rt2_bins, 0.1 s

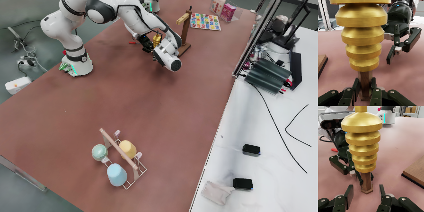R 417 -159 59, -62 66 -42, 73 68 0, 50. L 368 -118 32, 90 -29 -32, -31 -95 0, 25. Camera 848 -1136 859, -22 56 -80, 89 45 7

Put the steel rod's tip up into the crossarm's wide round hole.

0 128 128 128 128 128 128 112 128 128 128 128 128 128 255
